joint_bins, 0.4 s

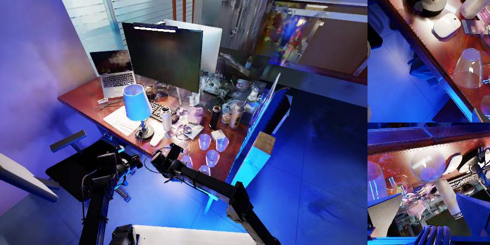R joints 62 134 121 -38 37 72, 367 169 117, 75 17 -64, 20 87 45, 87. L joints 16 53 51 -40 14 -17, 286 335 185, 73 -5 -68, 29 -88 38, 87. Camera -52 56 846, 69 4 -73, 6 -100 0

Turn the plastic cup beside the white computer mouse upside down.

129 139 134 133 128 129 254 143 124 126 129 135 119 255
